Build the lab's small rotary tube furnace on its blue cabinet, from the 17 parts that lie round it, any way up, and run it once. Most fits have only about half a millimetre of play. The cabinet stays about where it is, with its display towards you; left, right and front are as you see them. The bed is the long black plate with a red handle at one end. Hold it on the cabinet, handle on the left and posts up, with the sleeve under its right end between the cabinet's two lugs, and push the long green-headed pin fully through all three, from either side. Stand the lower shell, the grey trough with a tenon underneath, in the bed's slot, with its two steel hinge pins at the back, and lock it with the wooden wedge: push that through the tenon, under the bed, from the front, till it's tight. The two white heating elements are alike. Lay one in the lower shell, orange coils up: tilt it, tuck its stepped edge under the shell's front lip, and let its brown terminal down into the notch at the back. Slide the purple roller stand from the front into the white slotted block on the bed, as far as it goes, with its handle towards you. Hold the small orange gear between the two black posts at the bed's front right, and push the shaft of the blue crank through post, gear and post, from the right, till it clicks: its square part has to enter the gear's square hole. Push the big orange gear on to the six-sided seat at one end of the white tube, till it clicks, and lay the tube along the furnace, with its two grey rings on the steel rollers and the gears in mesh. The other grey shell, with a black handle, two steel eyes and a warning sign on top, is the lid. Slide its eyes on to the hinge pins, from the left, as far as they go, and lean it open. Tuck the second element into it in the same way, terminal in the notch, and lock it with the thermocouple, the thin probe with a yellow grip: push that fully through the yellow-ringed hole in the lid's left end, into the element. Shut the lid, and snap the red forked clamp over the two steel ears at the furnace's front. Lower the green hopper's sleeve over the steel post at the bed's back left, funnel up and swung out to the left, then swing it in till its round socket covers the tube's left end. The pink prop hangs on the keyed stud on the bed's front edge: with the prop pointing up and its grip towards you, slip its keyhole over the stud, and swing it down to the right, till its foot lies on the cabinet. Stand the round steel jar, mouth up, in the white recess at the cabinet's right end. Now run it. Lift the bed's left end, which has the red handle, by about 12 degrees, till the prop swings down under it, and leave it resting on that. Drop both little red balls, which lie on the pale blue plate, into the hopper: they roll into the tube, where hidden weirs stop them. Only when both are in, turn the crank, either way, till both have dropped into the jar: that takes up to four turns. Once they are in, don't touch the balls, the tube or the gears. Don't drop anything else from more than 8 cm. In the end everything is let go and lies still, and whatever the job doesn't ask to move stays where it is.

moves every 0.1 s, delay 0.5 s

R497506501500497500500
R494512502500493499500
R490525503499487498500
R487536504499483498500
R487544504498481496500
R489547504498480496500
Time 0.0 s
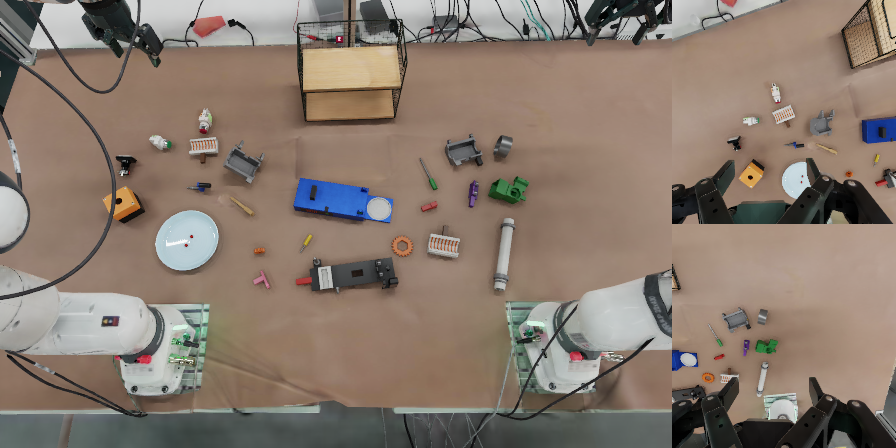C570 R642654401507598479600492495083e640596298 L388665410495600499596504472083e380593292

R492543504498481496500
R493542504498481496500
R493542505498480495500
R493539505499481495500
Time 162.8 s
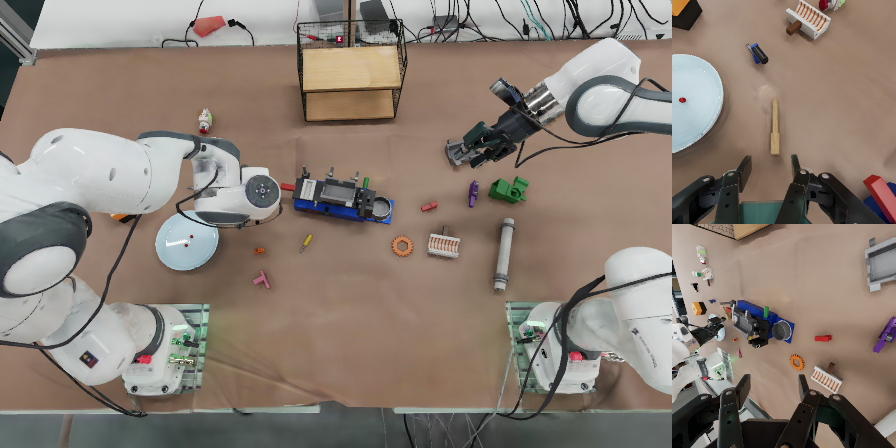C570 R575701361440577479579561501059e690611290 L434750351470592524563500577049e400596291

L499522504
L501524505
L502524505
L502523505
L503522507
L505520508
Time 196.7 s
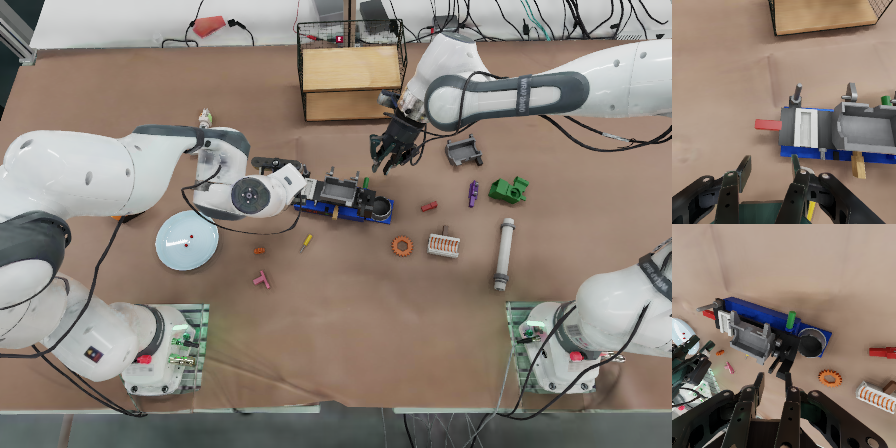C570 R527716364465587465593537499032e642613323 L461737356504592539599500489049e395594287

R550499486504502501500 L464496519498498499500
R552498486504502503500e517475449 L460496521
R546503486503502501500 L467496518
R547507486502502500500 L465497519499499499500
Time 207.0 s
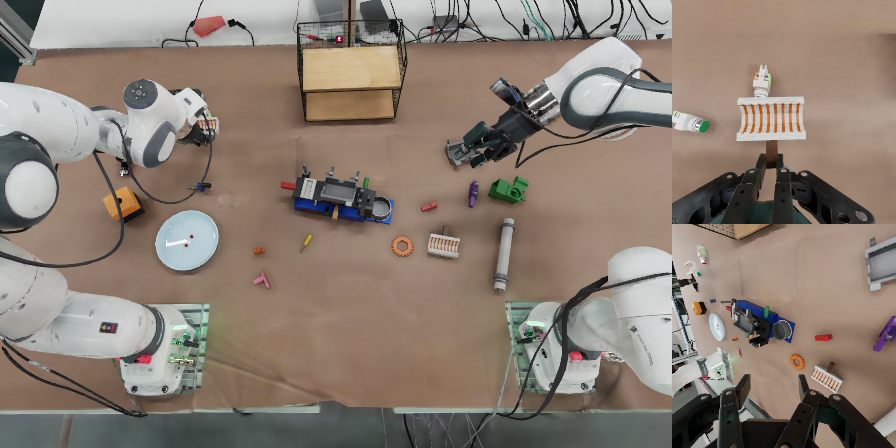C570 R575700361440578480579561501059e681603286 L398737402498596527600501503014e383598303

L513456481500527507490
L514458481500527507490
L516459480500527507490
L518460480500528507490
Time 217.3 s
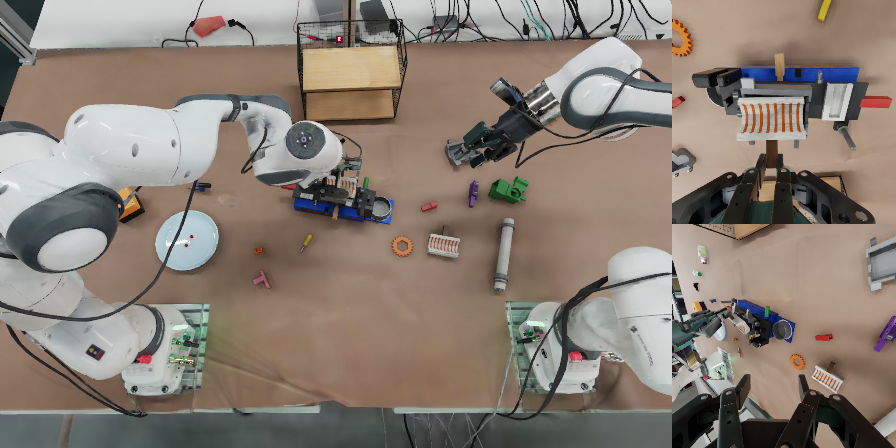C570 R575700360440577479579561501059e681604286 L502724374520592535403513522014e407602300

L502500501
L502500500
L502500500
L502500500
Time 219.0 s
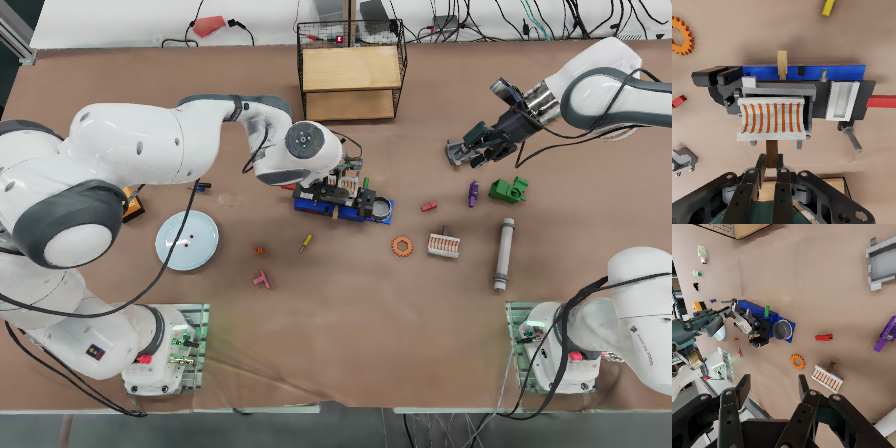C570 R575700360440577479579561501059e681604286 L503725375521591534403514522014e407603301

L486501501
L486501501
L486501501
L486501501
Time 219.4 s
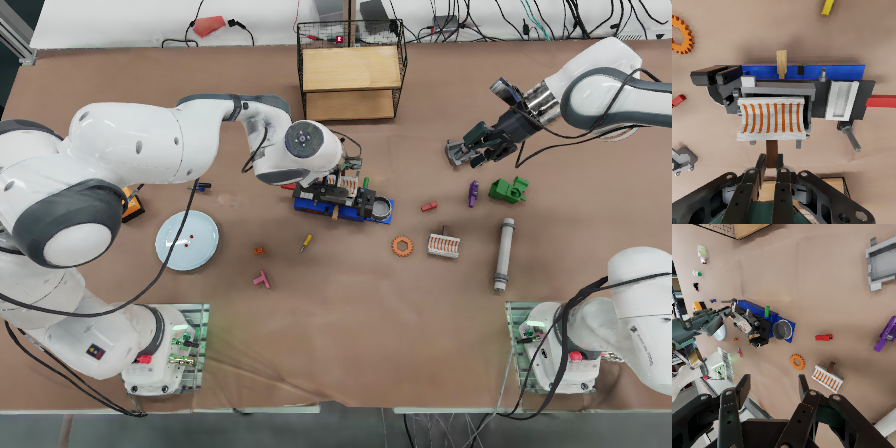C570 R575700360440577479579561501059e681604286 L502725375521591534403514522014e407603302

L487501501
L488501500
L489500499
L489500499
L490500499
L493499499
L493499499
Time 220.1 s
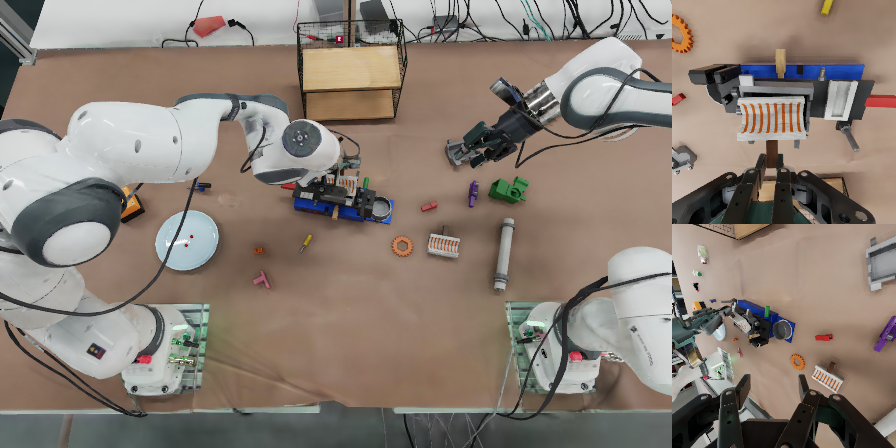C570 R575700360440577479579561501059e681604286 L502725375522591534403515521014e407603302

L493499499
L493499499
L493499499
L494500500
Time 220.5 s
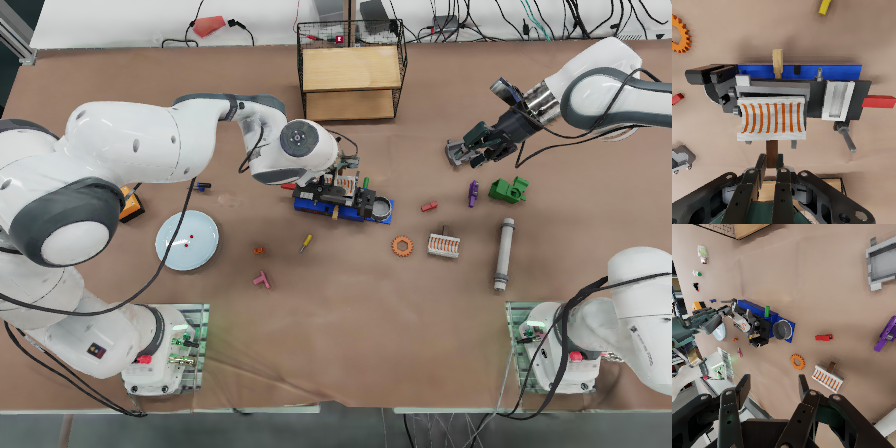C570 R575700360440577479579561501059e681604286 L501725376522591534403515521014e406603302

L494500500
L494500500
L494500501
L495500501
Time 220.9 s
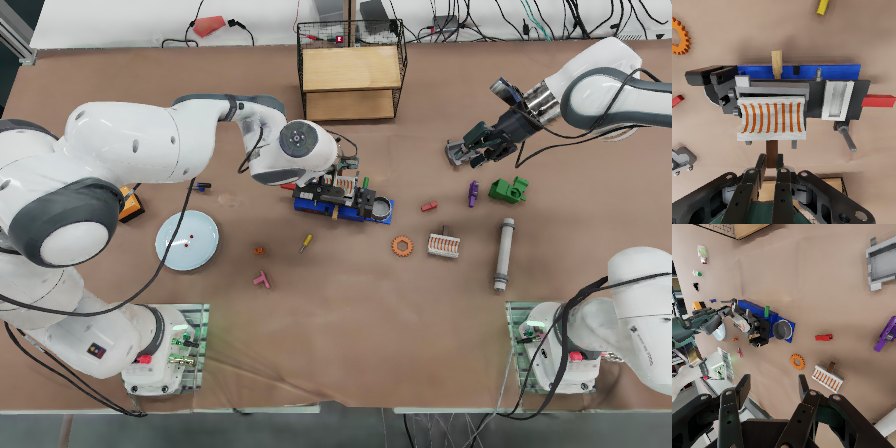C570 R575700360440577479579561501059e681604286 L501725375522591534404515522014e406603302

L495500501
L495500501
L495500501
L495500501
L495500501
L495500501501499503490
L496501500501500504490
L497501500502500506490
L497502500503500507490
L498502500503499508490
L498503501503498509490
L498503502503498509490
L498503502503498509490
L499504502503498508490
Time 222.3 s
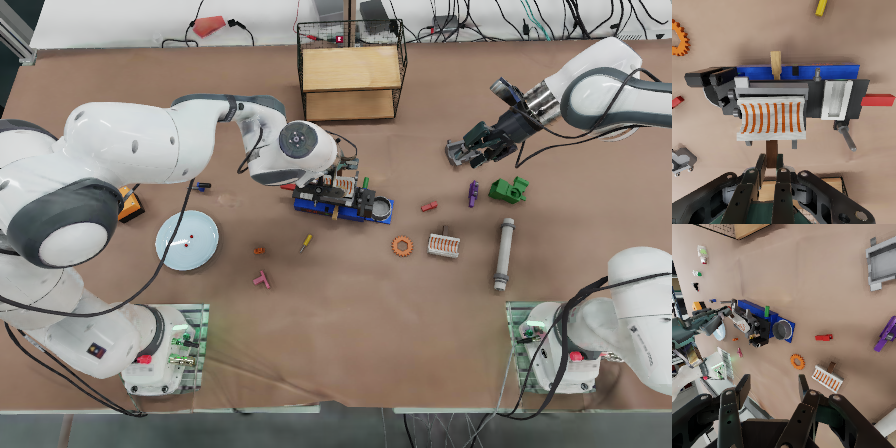C570 R575700360440577479579561501059e681604286 L501725375522591535404514523014e406602301

L500505502503498507490
L501506502502498506490
L502507502502498505490
L502508501501498504490
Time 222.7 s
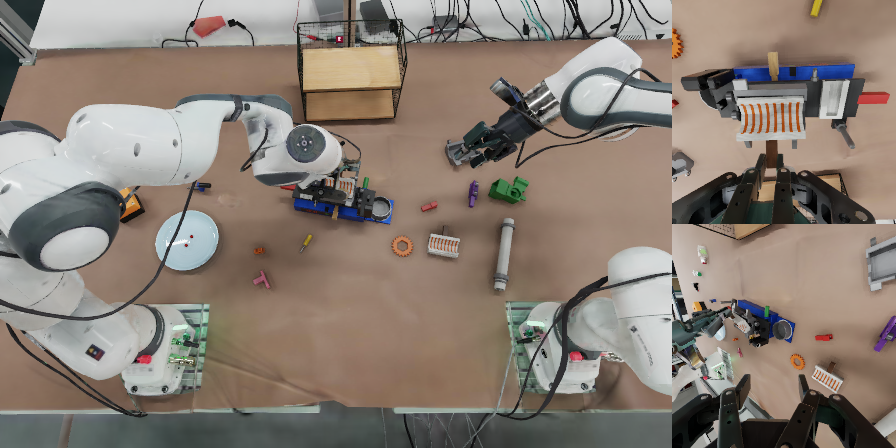C570 R575700360440577479579561501059e681604286 L501725374518591536403509524014e407603300

L502508500501498504490
L502508499501498504490
L503508498501498504490
L502508498500498503490
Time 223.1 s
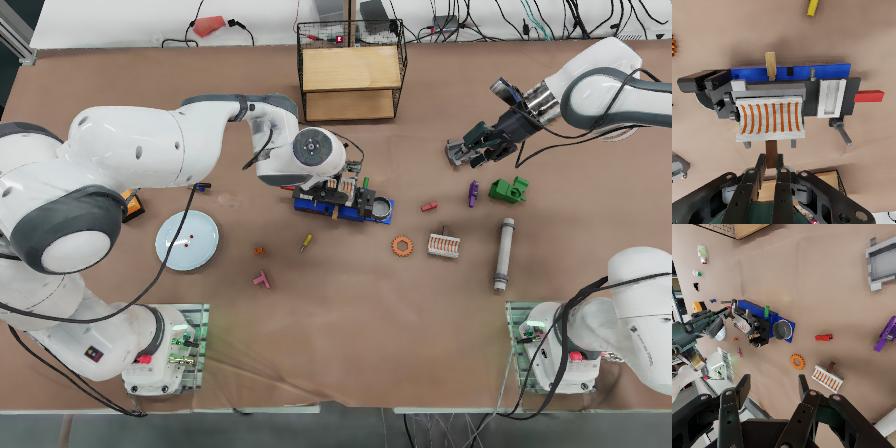C570 R575700360440577479579561501059e681604286 L501725374515591538403506525014e408603300

L502508499500498503490
L502508499500498503490
L502508499500498503490
L502508499500498503490
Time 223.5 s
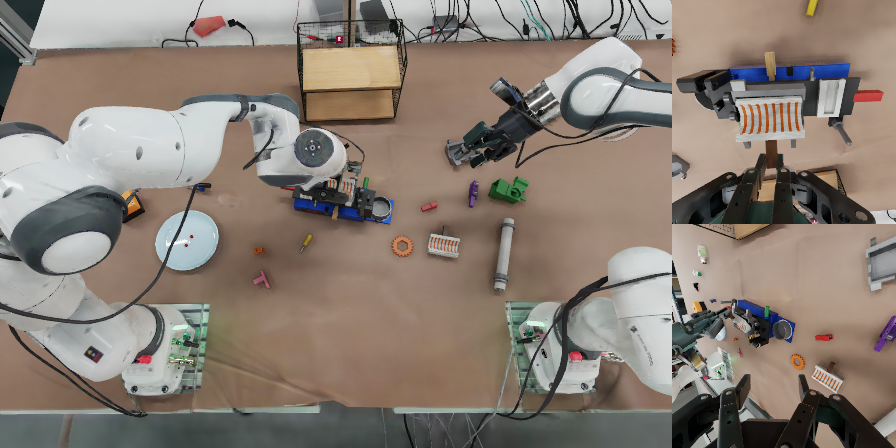C570 R575700360440577479579561501059e681604286 L501725374514591539403505525014e408603300

L502508499500498503490
L502508499500498503490
L502508499500498503490
L502508499500498503490
L502508499500498503490
L502508499500498503490
L502508499500498503490
L502508499500498503490
L502507499500498503490
L501506500500498503490
L500506500499498503490
L499505500499498502490
L498504501499498502490
L497503501499498502490
L497503502498498502490
L496502502498498502490
L495502502498498502490
L495501502498499503490
L495501501499498504490
L494502501499498505490
L494502502499498506490
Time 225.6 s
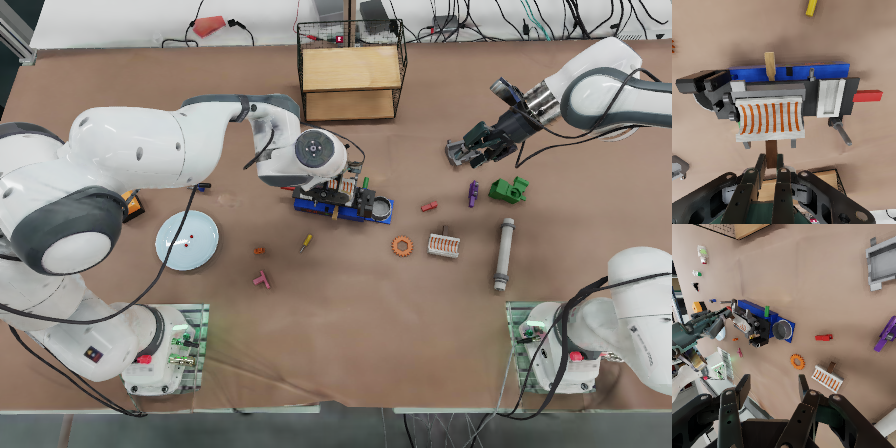C570 R575700360440577479579561501059e681604286 L501725374514591539403505524014e408603300

L494502501499498506490
L495503501499498507490
L495503501499498507490
L496504501500498507490
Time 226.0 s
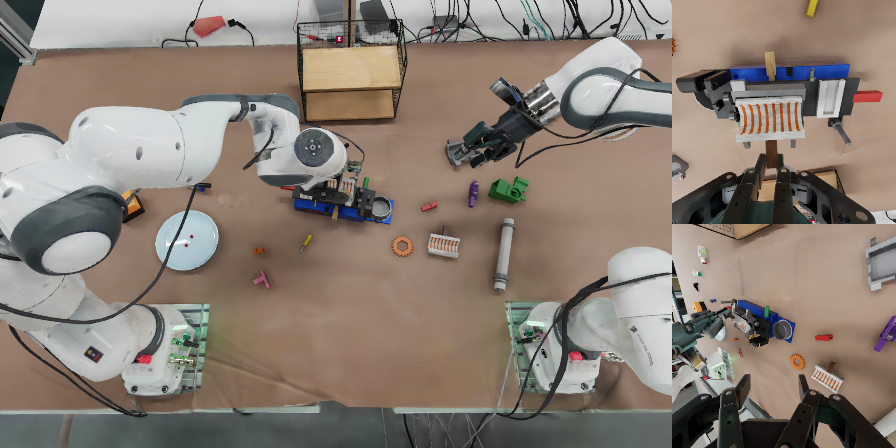C570 R575700360440577479579561501059e681604286 L501725374514591538403505524014e408603300

L497504502500498506490
L498504502500498506490
L499505502500498506490
L499505502500499506490
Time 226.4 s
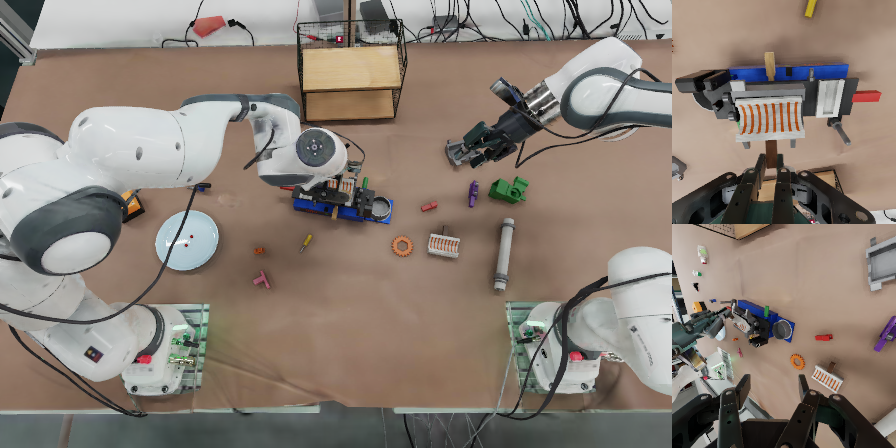C570 R575700360440577479579561501059e681604286 L500725374512591538403503524014e408603300

L500505502500499506490
L500506502500499505490
L500506502500499505490
L501507502500500505490
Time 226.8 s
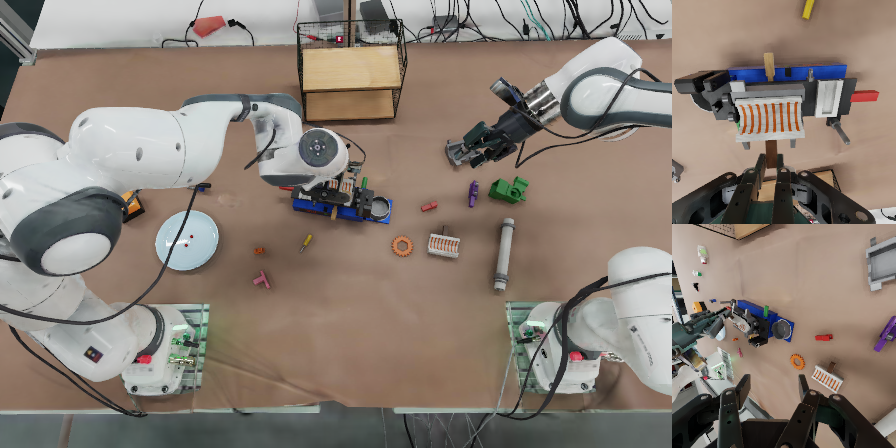C570 R575700360440578479579561501059e681604286 L500725374511592539403502523014e408603299

L501507502500500505490
L501507502500500505490
L501507502500500505490
L501507502500500505490
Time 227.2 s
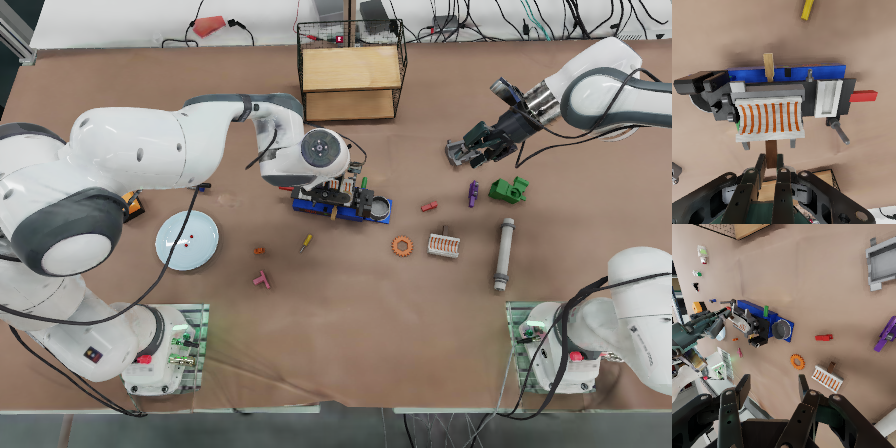C570 R575700361440578480579561501059e681604286 L500725374510592539403501523014e408603299

L501507502500500505490
L501507502500500505490
L501507502500500505490
L501507502500500505490
L501507502500500505490
L501507502500500505490
L501507502500500505490
L501507502500500504490
L501507502500500504490
L501507502500500504490
L501506502500500504490
L501505502500500504490
L501504502501500503490
L501503502501500503490
L501502501
L500501501502500502490
L500500501503500502490
L500500501503500501490
L500499501503500501490
L499498500503499500490
L499497500504499500490
L499497500505499500490
L499496499506499500490
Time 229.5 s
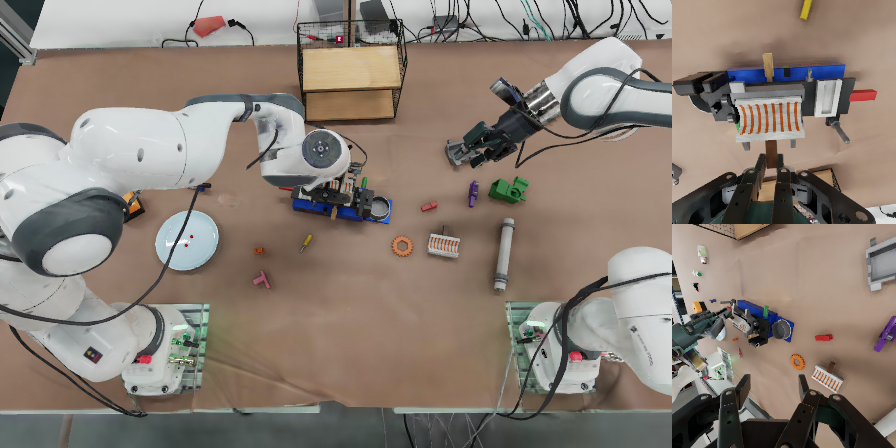C570 R575700361440578480579561501059e681604286 L500725374509592539403500524014e409603299

L499496499506499500490
L499496499506499500490
L499496499506499500490
L499496499506499500490
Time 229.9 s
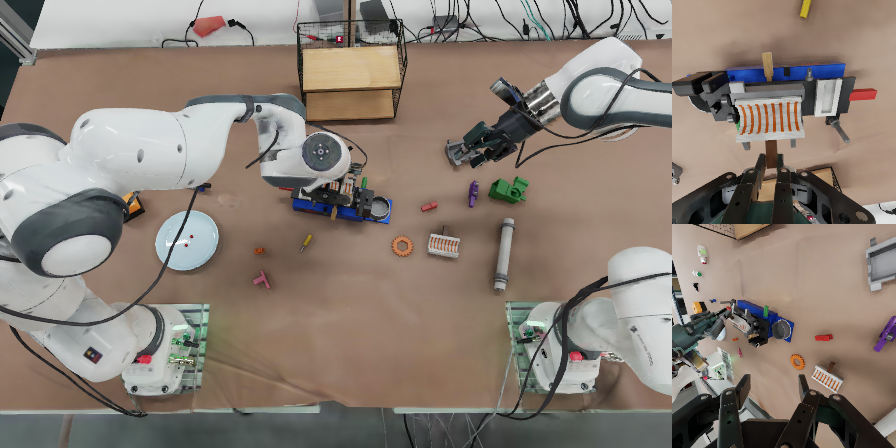C570 R575700361440578480579561501059e681604286 L500725373509591541403499524014e409603299

L499497500505499500490
L499498500504499500490
L499499501503499500490
L499500501
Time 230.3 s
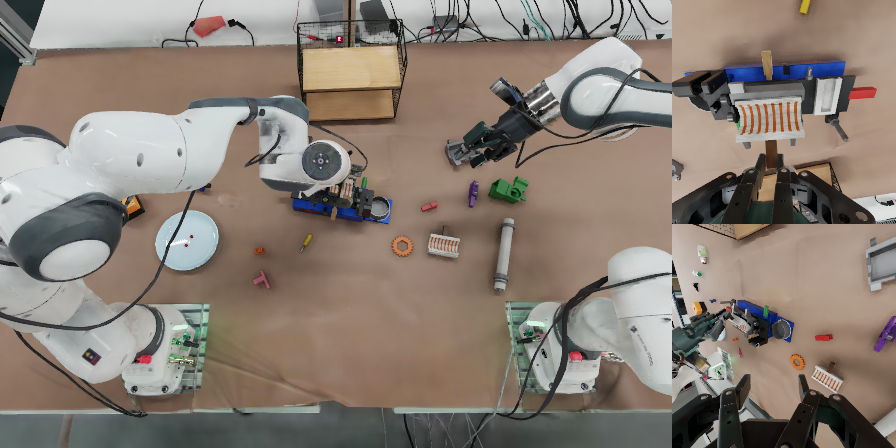C570 R575700361440578480579561501059e681604286 L500724373510589545403498524014e409602298

L500501501
L500502501
L500502501
L499503501
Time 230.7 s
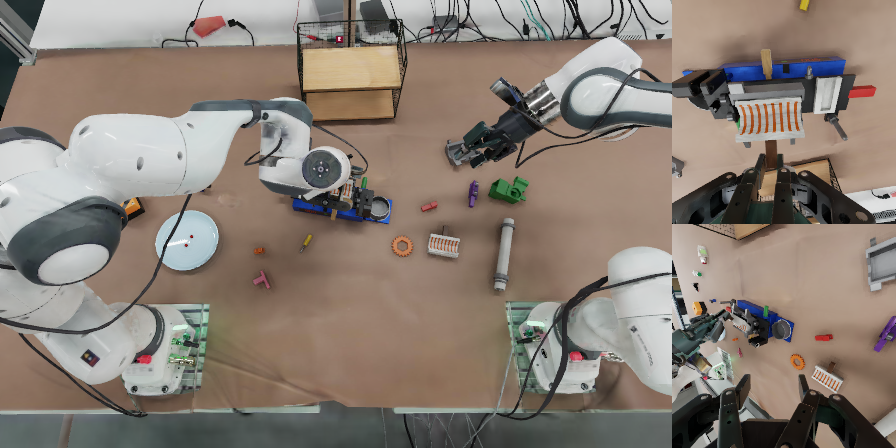C570 R575700361440578480579561501059e681604286 L500724373510587548403497524014e409602297

L499503500
L499503500
L499504499500499501490
L499504498
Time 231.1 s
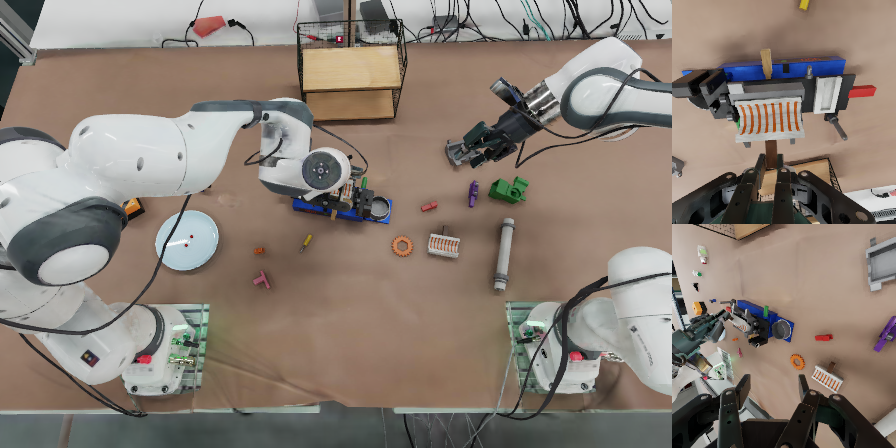C570 R575700361440578480579561501059e681604286 L500723373510587548403497524014e409602297

L499504498
L499504498
L499504498
L499504498
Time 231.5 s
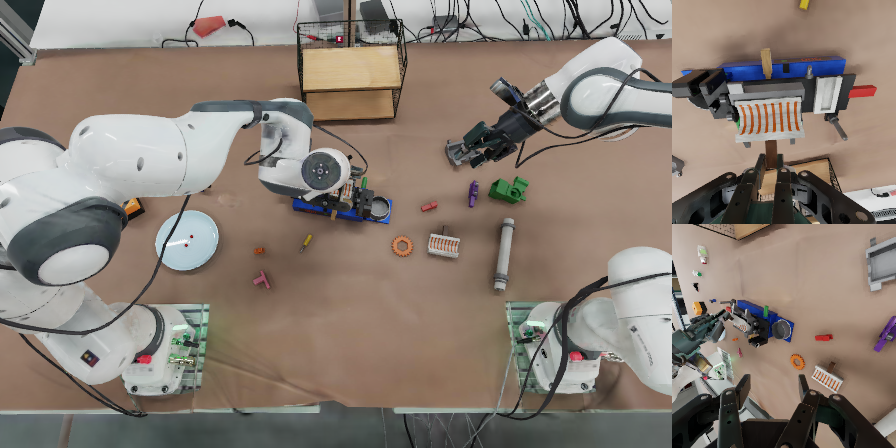C570 R575700361440578480579561501059e681604286 L500724373510587548403497524014e409602297

L499504498
L499504498
L499504498
L499504498
L499504498
L499504498
L499504498
L499504498
L499504498
L499504498
L498505498499498501490
L498505499499497501490
L498505499498497501490
L498506499498497501490
L499506499497498501490
L500506499497500501490
L500507499497501502490
L501507499497502502490
L501507499497502502490
L502508499496503502490
L501508500496502502490
L501508500496501502490
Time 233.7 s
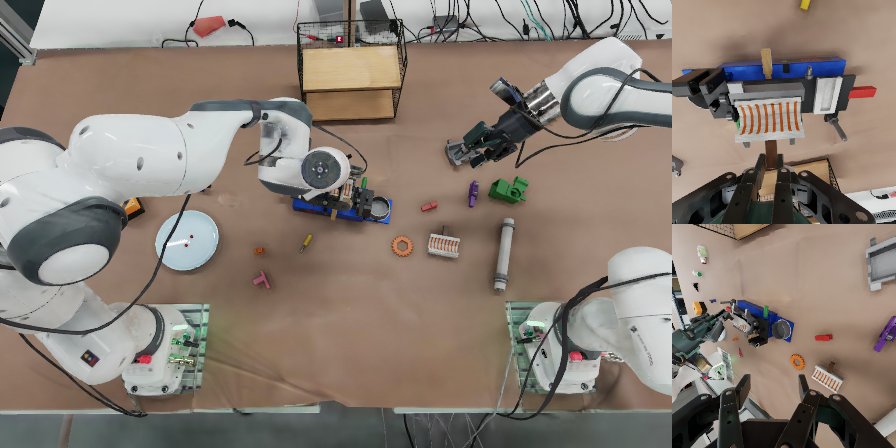C570 R575700361440578480579561501059e681604286 L500724373510587548403498524014e409602297

L500508500496499502490
L500508500496498502490
L500508500496498502490
L500508500496498503490
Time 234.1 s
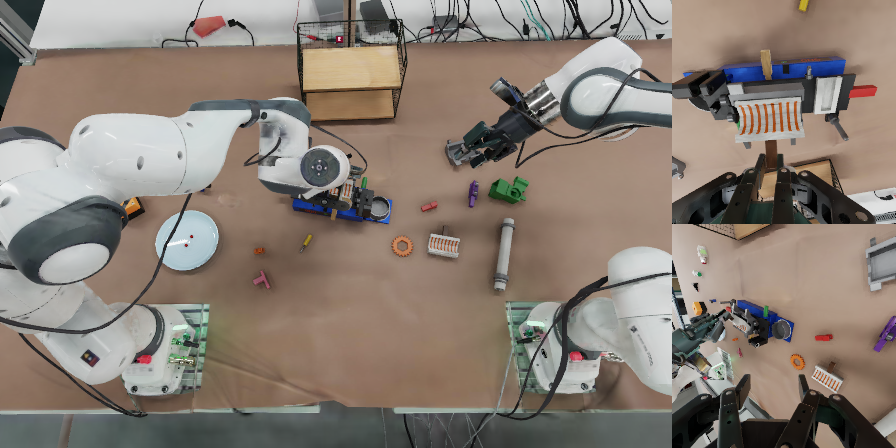C570 R575700361440578480579561501059e681604286 L500724373511588546403498526014e409602297

L500509500496497503490
L500509500496497503490
L500509500496497504490
L501509499496498504490
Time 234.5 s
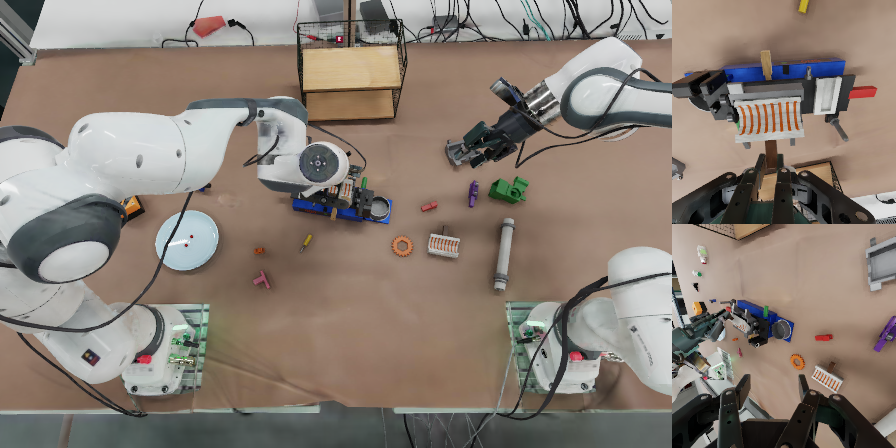C570 R575700361440578480579561501059e681604286 L500724373511589545403499525015e409602297

L502510499496499504490
L502510499496500504490
L502510499495501504490
L503510499495501504490
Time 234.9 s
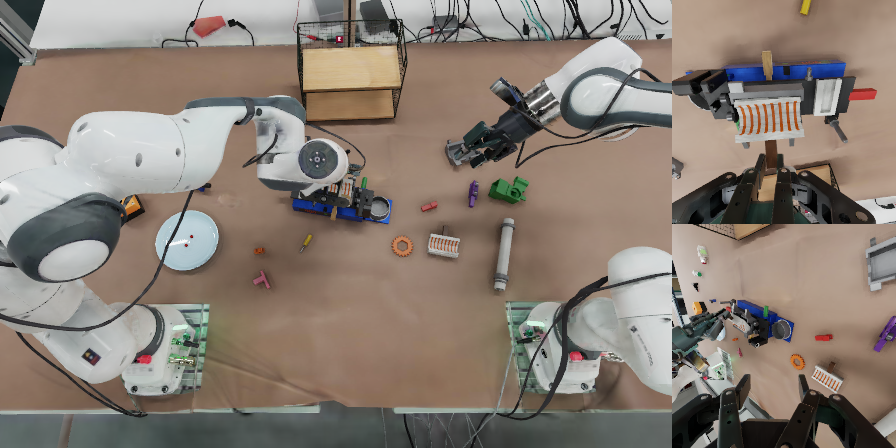C570 R575700361440578480579561501059e681604286 L499724373510589543403500523015e408602298

L503510499496501504490
L502510499496500504490
L503510499497500504490
L502510499497500504490
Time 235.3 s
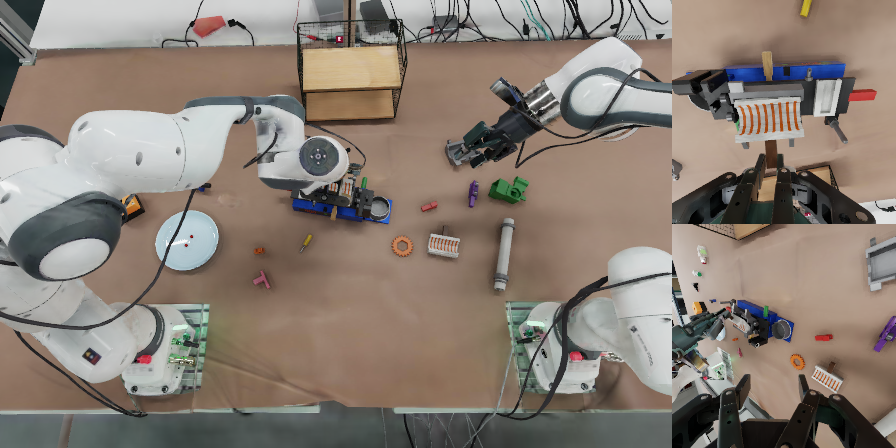C570 R575700361440578480579561501059e681604286 L499724373510590542403500523015e408602298

L502510499497500503490
L502510499497500503490
L502510499497499503490
L502510499497499503490
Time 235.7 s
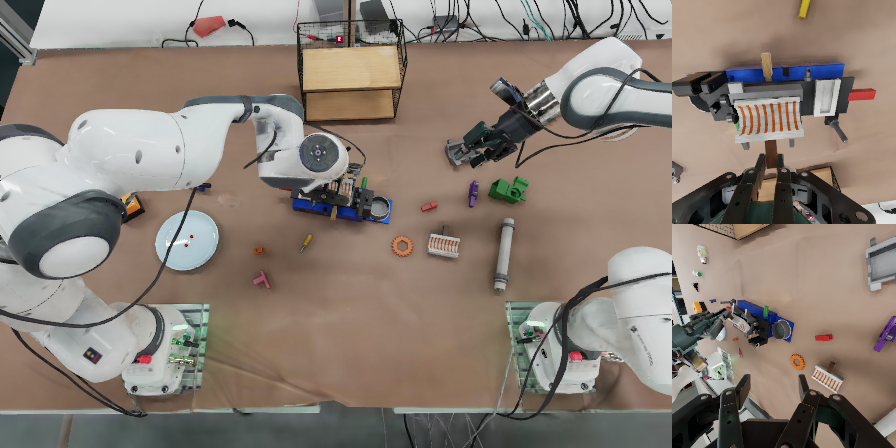C570 R575700361440578480579561501059e681604286 L499724373510591541403500524015e408602298

L502510499497499503490
L502510499497499503490
L502510499497499503490
L502510499497499503490
L502510499497499503490
L502508499498500503490
L503507499499501503490
L503505499499501503490
L503504500500502503490
L503502500501502503490
L503501500502502503490
L503499499504502503490
L502498499506502502490
L501497499507501501490
L500496499508499500490
L500494499508499500490
L499494498508499499490
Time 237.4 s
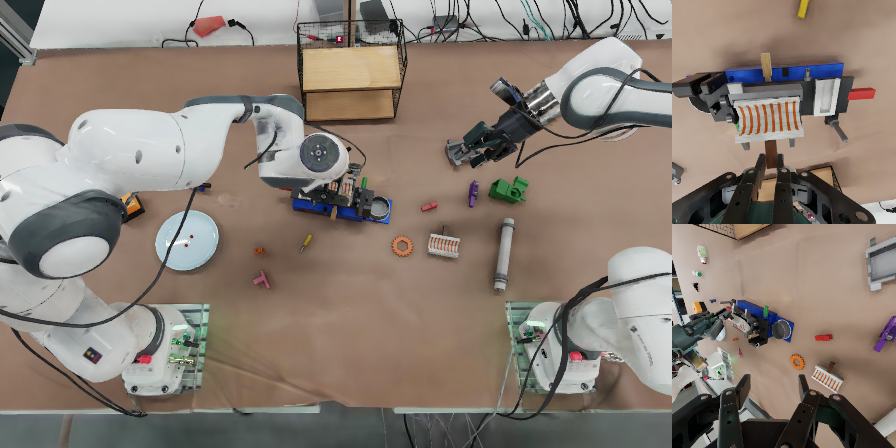C570 R575700361440578480579561501059e681604286 L499724373510591541403499526015e408602298

L499493498508499499490
L499493498508499498490
L499493497508499498490
L499494497509499498490
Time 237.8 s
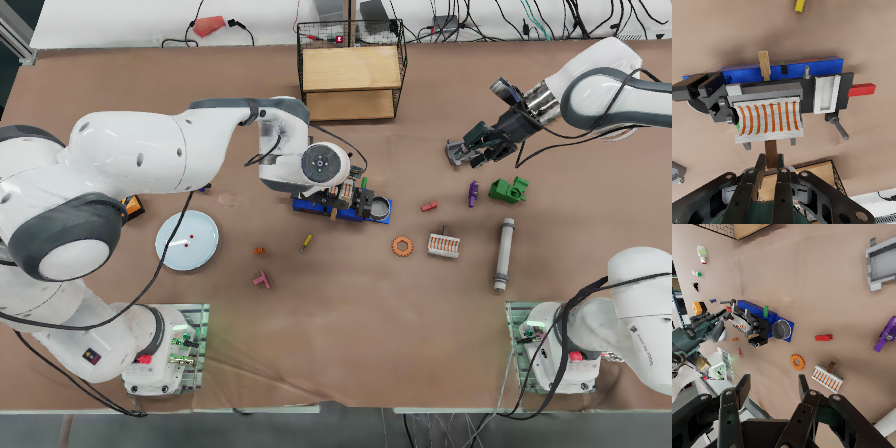C570 R575700361440578480579561501059e681604286 L500724373510588546404497528015e409602298

L499494497508499498490
L499495498507499499490
L499497499504499499490
L499499499503498500490
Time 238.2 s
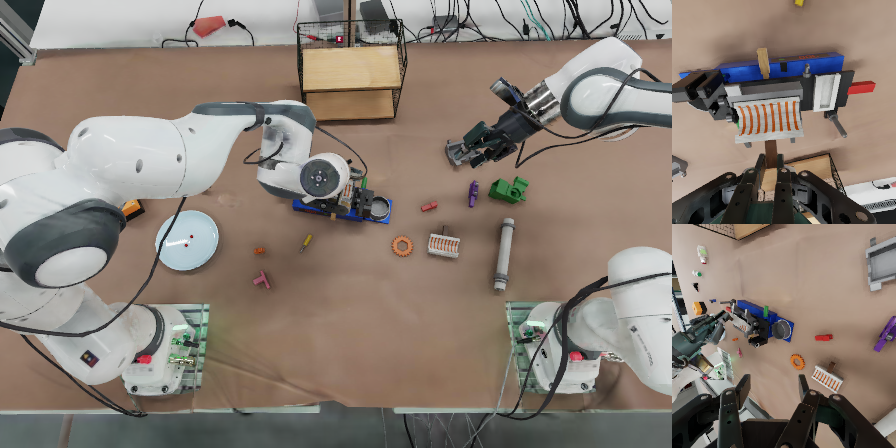C570 R575700361440578480579561501059e681604286 L500723372511585552404496527015e409601296

hold
hold
hold
hold
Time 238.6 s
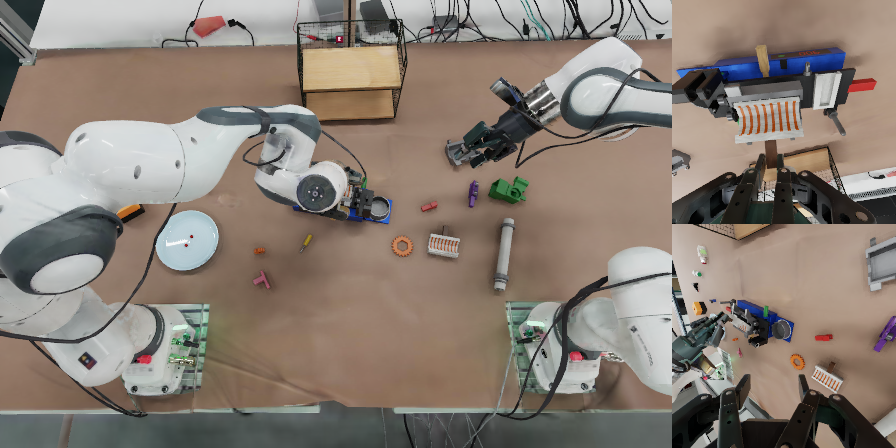C570 R575700361440578480579561501059e681604286 L500722371512581557404495527015e409600294

hold
hold
hold
L500501499499500500490
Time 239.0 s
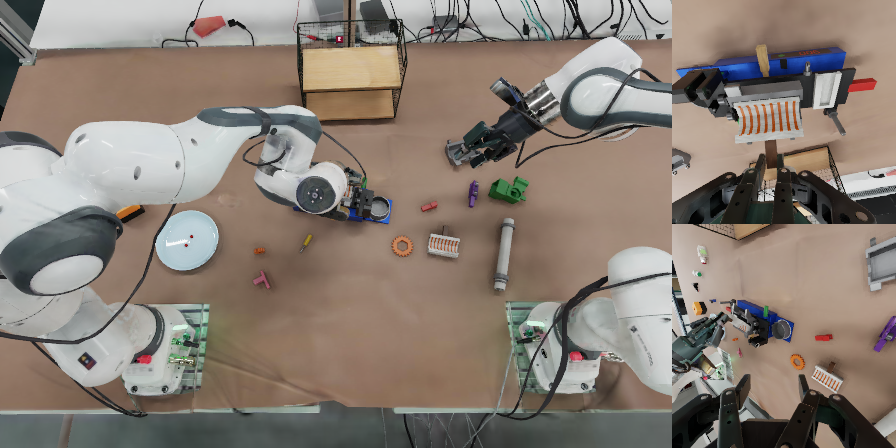C570 R575700361440578480579561501059e681604286 L500722371513581558404496527015e409600294

L500501498
L500501498
L500502497498500500490
L499502496
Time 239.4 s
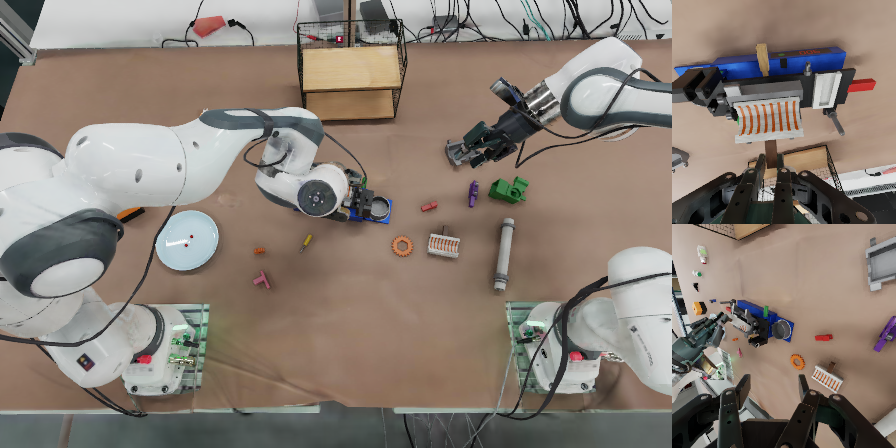C570 R575700361440578480579561501059e681604286 L500722371512580559404495526015e409600293

L499502496497500501490
L499502495496500501490
L499502495496500501490
L499502495496500501490
L500502496497500501490
L500502496497500501490
L500502496
L500502496
L500502496
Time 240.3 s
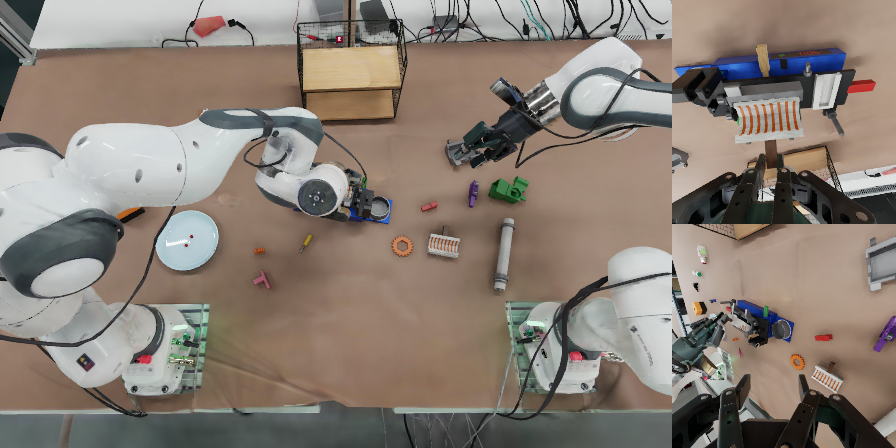C570 R575700361440578480579561501059e681604286 L499722371512580559403495526015e409600293

L500502496
L500502496
L500502496
L500502496
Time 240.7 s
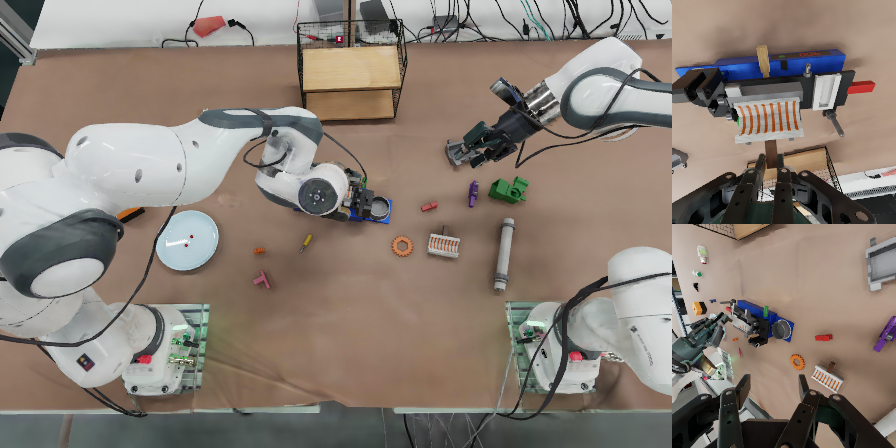C570 R575700361440578480579561501059e681604286 L499722371511581558403495525015e409600293

L500502496
L500502496
L500503497496501501490
L500503498495501501490
L501504499494501501490
L501505500493501501490
L502506501492502501490
L504507502492502501490
L505508503492502501490
L506508503492501501490
L507509504492501501490
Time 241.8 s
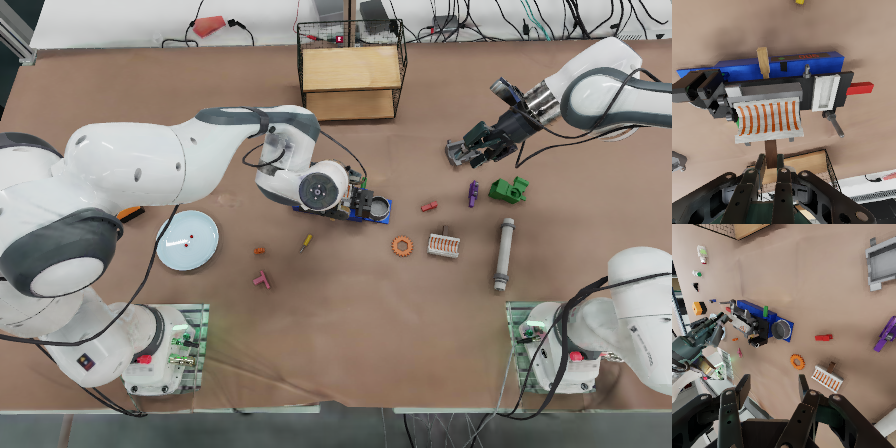C570 R575700361440578480579561501059e681604286 L499722371510583555403495525015e409600293

L508509504492501501490
L509509504492501502490
L508510505492501502490
L509510505493501502490
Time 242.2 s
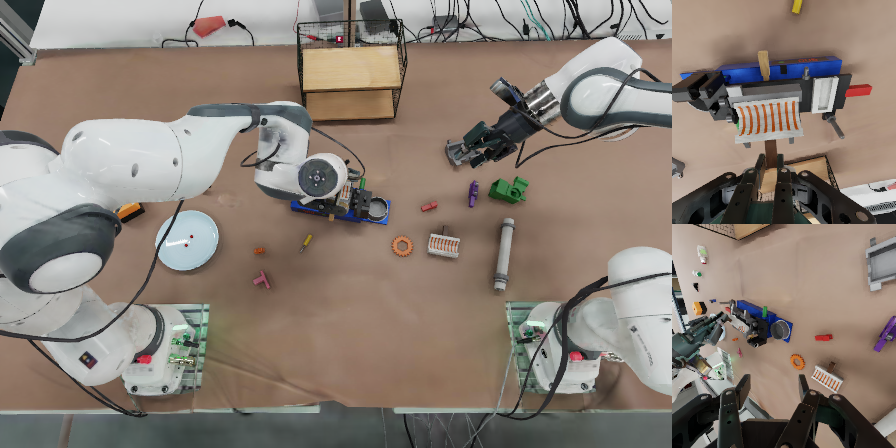C570 R575700361440578480579561501059e681604286 L498723371509586549403496526015e408600294

L508510505493501502490
L508510505492501502490
L508510505492501502490
L508511505492501502490
